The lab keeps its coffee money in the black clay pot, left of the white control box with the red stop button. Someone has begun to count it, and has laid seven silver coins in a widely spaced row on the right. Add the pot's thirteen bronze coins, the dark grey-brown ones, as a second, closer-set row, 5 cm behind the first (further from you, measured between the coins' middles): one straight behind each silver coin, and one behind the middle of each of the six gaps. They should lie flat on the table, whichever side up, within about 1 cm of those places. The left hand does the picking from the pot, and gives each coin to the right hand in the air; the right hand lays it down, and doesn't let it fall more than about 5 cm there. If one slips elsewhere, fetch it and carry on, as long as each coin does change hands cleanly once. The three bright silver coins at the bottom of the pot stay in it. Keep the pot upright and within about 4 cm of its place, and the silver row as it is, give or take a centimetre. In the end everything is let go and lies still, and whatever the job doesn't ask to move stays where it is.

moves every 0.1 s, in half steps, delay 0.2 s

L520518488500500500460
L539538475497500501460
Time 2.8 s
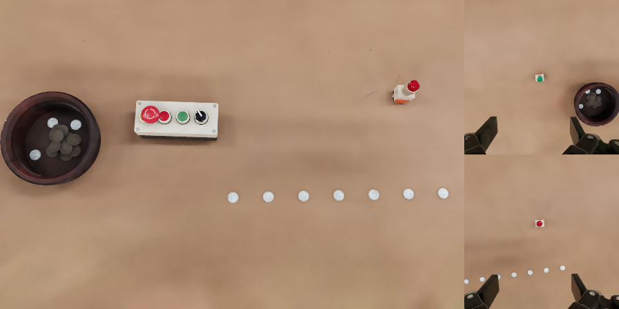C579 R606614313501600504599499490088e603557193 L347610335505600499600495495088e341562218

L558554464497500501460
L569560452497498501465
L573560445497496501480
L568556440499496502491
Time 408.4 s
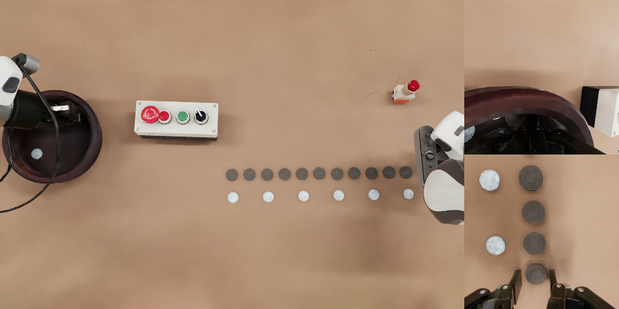C579 R618721282500600500499500600038e607563214 L425716311558581506581441507000e343578244

L480502499498492499500
L480502499498492499500
L480502499498492499500
L480502499498492499500
L480502499498492499500
L480502499498492499500
L480502499498492499500
L480502499498492499500
L479502498498488499500
L476502499498484499500
L474502498500480500500
L472502497500480500500
L473502495500484500500
L473502495500488500500
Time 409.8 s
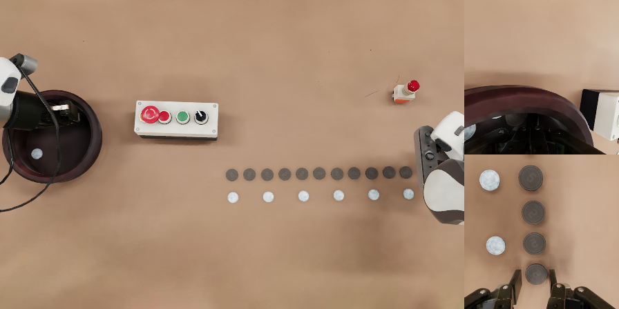C579 R618721282500600500499500600038e607563214 L424716311558581509580441512000e343579244

L474502494500492500500
L474502494500494500500
L474502494
L474502494
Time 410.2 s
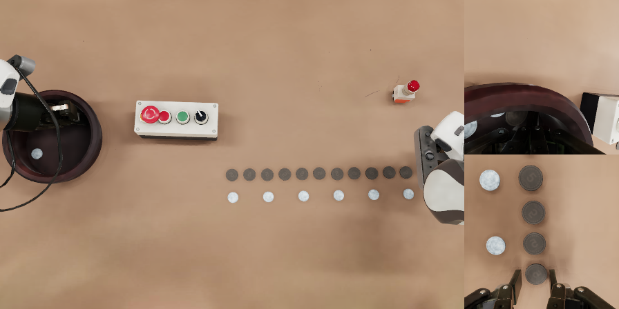C579 R618721282500600500499500600038e607563214 L424716311558581511579441514000e342579245

L474502494499494502500
L475502492499494502500
L475502492499494502500
L475502492499494502500
L475502492499494502500
L475502492499494502500
L475502492499494502500
L475502492499494502500
L475500492499494502500
L475500492499494502500
L475500492499494502500
L475500492499494502500
L475500492499494502500
L475500492499494502500
L475500492499494502500
L475500492499494502500
L475500492499494502500
L475500492499494502500
L475500492499494502500
L475500492499494502500
L475500492499494502500
L475500492499494502500
L475500492499494502500
L475500492499494502500
L472500493499488502500
L469500495499480502500
L465500498500474500500
L463500497500470500500
L465502494498470499500
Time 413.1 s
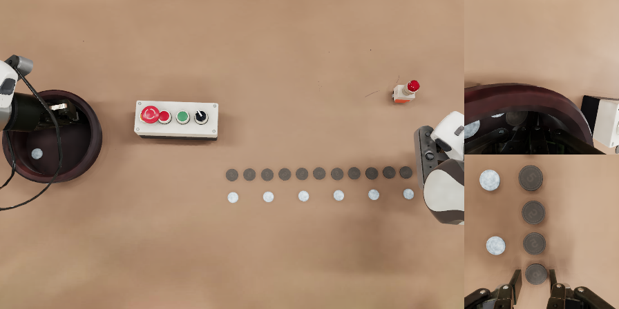C579 R618721282500600500499500600038e607563214 L423716312557581515579441519000e341580245

L467502490496468498500
L475502487496478498500
L481502488496486498500
L487502489495492497500
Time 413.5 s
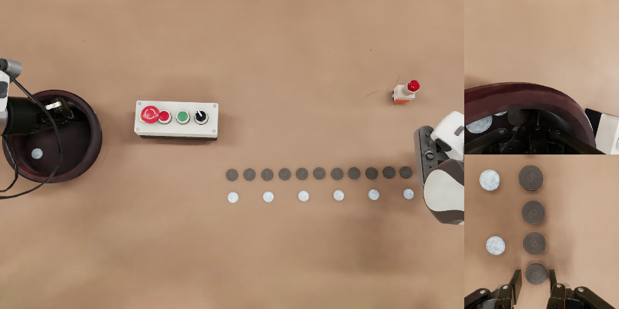C579 R618721282500600500499500600038e607563214 L419716313553581524576441529000e337582247

L487502489496494498500
L487502489
L487502489e492498498
L487502489e493496496
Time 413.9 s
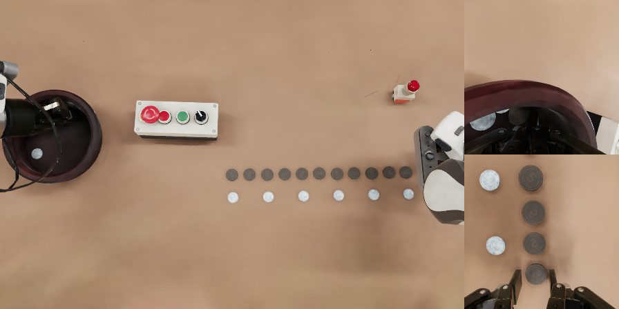C579 R618721282500600500499500600038e607563214 L419716313554581524575441530000e334584249

L487502489
L488502487
L488502487
L488502487
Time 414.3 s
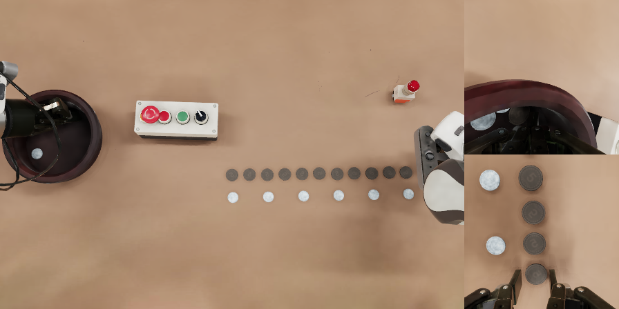C579 R618721282500600500499500600038e607563214 L419716313554581525574441531000e333584249

L487502489
L488502487
L493502492496492500500e489506504
L496502496496488500500e466534523
L500502500496482500500
L504502504496478498500
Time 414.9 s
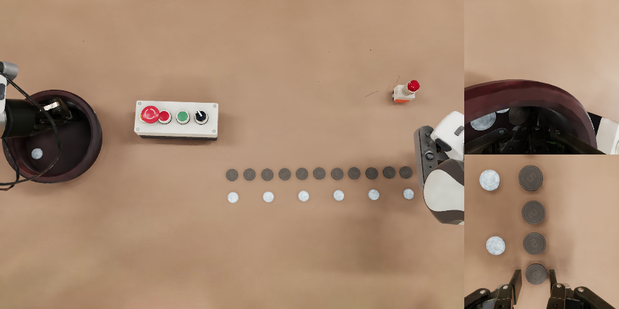C579 R618721282500600500499500600038e607563214 L419716313553581526575441531000e332587251

L505504503496480494500e433576540
L505506503496484491500
L499504497495490493500
L500500500500500500500
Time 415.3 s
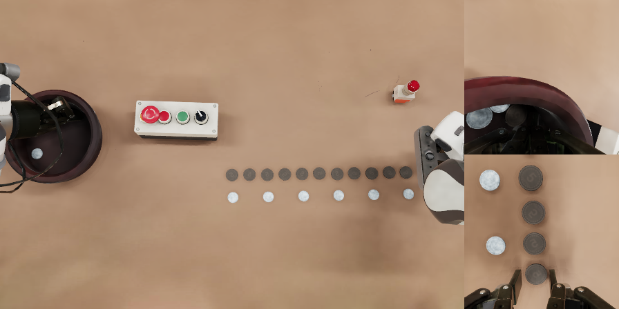C579 R618721282500600500499500600038e607563214 L420716314549582530573443536000e328593255

hold
hold
hold
L498500499497500496500
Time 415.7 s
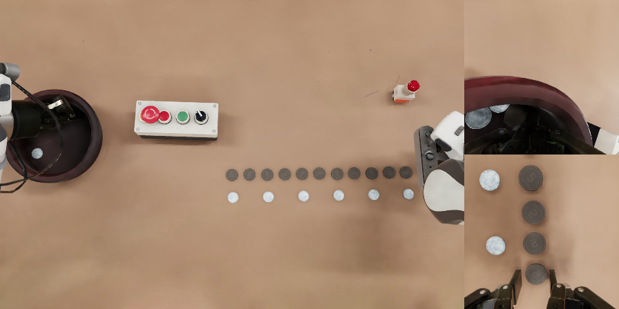C579 R618721282500600500499500600038e607563214 L420716314549582530573442538000e326595256

L495500497495500493500
L493500496495500493500
L491500496495500493500e496476485
L489500495496502494500e497476483
L487500491
L485500490
L481500488
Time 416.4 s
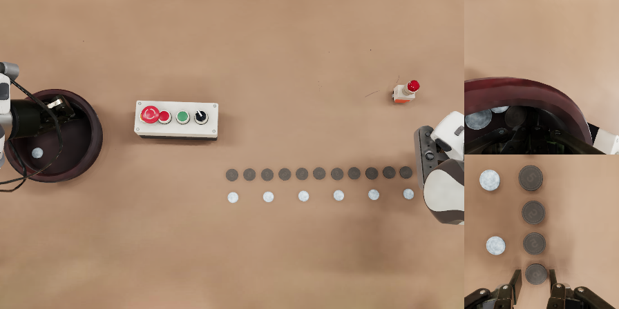C579 R618721282500600500499500600038e607563214 L420716315551581530572441538000e326595256

L479500487
L476500486
L474500485
L472500484e493470479
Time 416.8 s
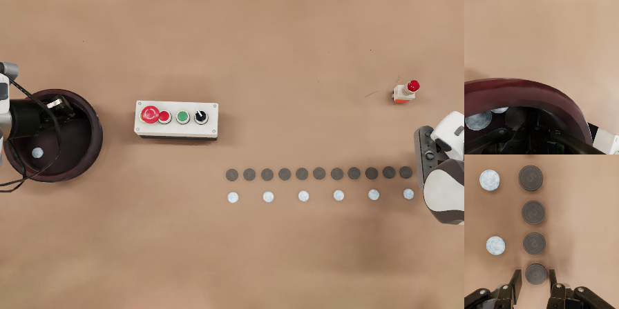C579 R618721282500600500499500600038e607563214 L420716315552580530571441537000e325595256

L471500483e493470479
L469500482
L465500480
L464500478
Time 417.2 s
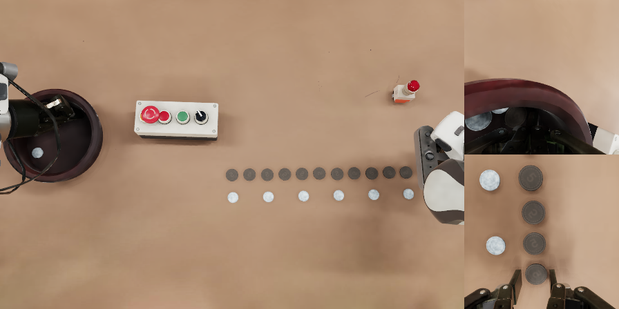C579 R618721282500600500499500600038e607563214 L420716315552580530571440537000e324595256

L462500477
L461500476
L461500476496498504500
L462500474494498504500
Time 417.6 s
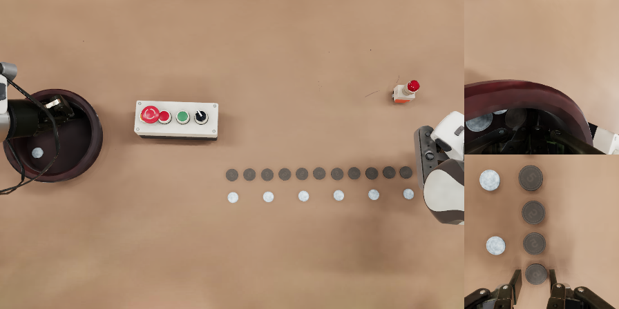C579 R618721282500600500499500600038e607563214 L420716315553579530570439537000e324595255

L463500475496498504500
L463500475496498504500e494466477
L463500475496498504500
L463500475496498504500
L463500475496498504500
L463500475496498504500
L463500475496498504500
L463500475496498504500
L463500475496498504500
L463500475496498504500
L463500475496498504500
L500500500500500500500
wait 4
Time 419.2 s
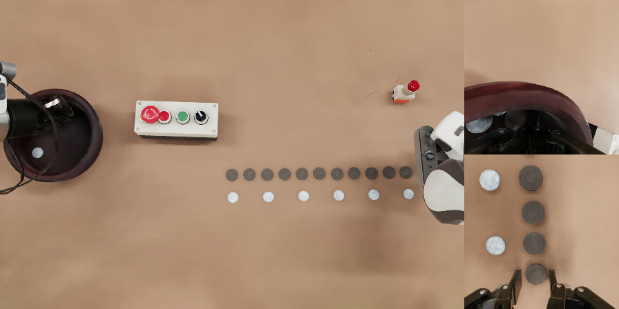C579 R618721282500600500499500600038e607563214 L420716315553579530571439536000e323595255

L497496496
L496494496
L494490495
L492488494
L492488494
L492488494
L492488494
L492488494
L492488494
L492488494
L492488494
L492488494
L492488494
L492488494
L492488494
L492488494
L492488494
L490488493498498499516
L490488493498498499516
L490488493498498499516
L490490493500500500510
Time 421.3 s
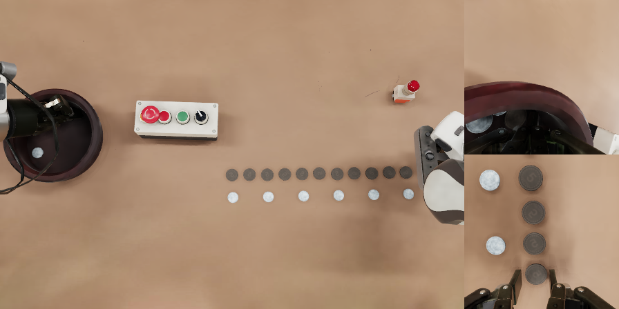C579 R618721282500600500499500600038e607563214 L420716315553579530570439536005e323595255

L487496491
L487498489e503478486
L487498489e503478486
L487498489
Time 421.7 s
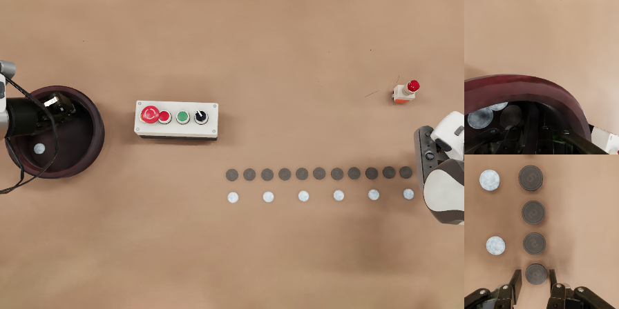C579 R618721282500600500499500600038e607563214 L420715316553579531570438536015e323595255

L486498488
L486498488
L486498488
L486498488
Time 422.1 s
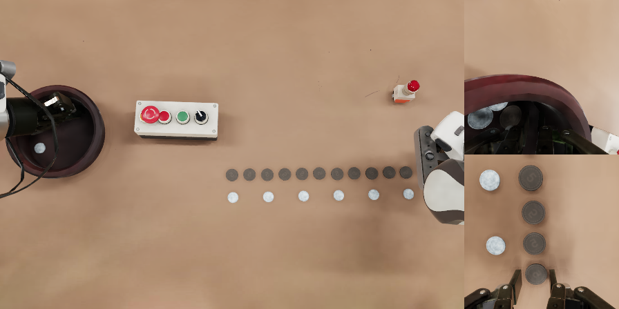C579 R618721282500600500499500600038e607563214 L421715316554578531570438535015e323595255

L486498488
L486498488
L486498488
L486498488
L486498488
L486496488496500503484
L486496488496500503484
L484490487496500503485
L491474487
L500500500500500500500
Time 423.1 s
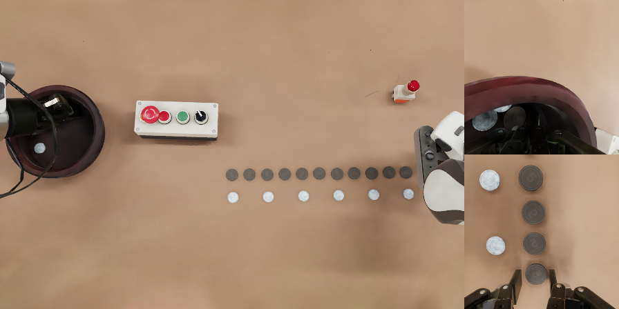C579 R618721282500600500499500600038e607563214 L420716316553579531570439536000e323595255

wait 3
L496486498
L493474496
L491460496
L487446494
L487432491
L485422490
L481420484
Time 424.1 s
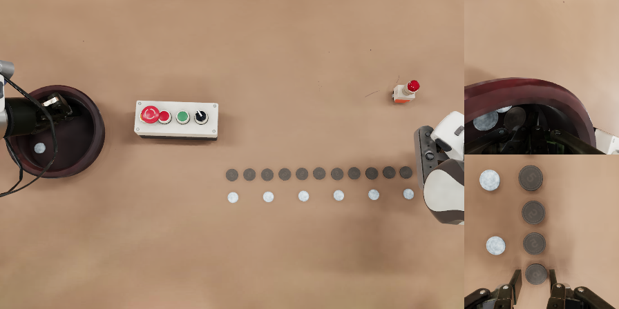C579 R618721282500600500499500600038e607563214 L419714316553579531570439537000e324592253

L475422478
L472430470
L469436469
L471454470
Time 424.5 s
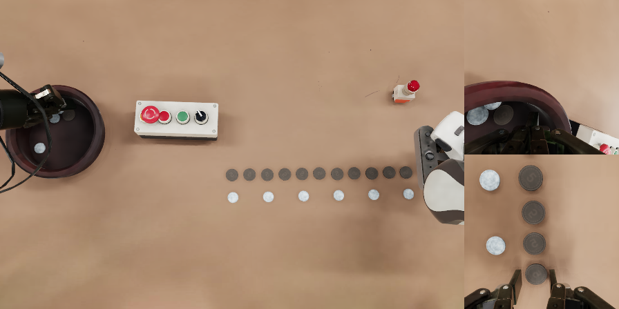C579 R618721282500600500499500600038e607563214 L419705317554578531570437535000e327583247

L474468471
L479480474
L485486477
L488488479
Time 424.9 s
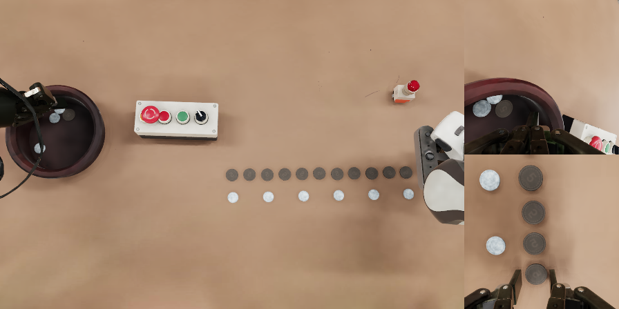C579 R618721282500600500499500600038e607563214 L417701316554578532571438534000e330576241

L489486481
L489484486
L491482491
L496484496
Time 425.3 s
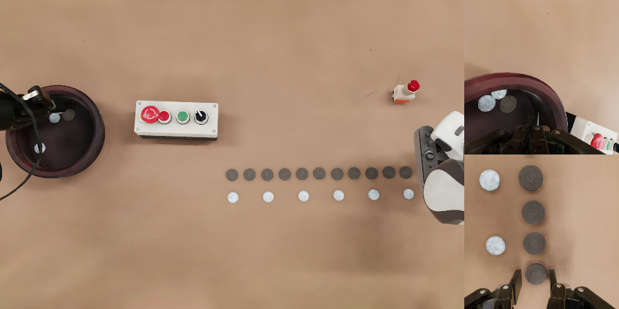C579 R618721282500600500499500600038e607563214 L416702314554579530570438536000e330575239

L501486498
L504492500
L504498502
L503502504
